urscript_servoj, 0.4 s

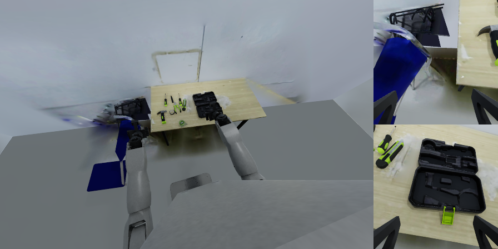R joints 5 -9 0 98 1 -41 1, 600 -286 198, 78 -8 -62, 3 -99 16, 89. L joints -6 8 1 -97 -1 41 -1, 592 301 186, 77 11 -63, 1 -99 -16, 89. Torso joints -104. Base. Head -15 62. Camera 172 41 911, 45 -12 -88, -26 -97 0
servoj([0.0943, -0.1529, 0.0048, 1.7042, 0.0144, -0.7105, 0.0104]) # right
rq_move(2) # right
servoj([-0.1030, 0.1406, 0.0175, -1.6890, -0.0148, 0.7123, -0.0130]) # left
rq_move(3) # left
set_torso([-0.104])
set_base([0.000, 0.000, 0.0000])
set_head([-0.2642, 1.0775])

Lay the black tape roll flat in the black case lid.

set_base([0.019, 0.005, 0.0138])
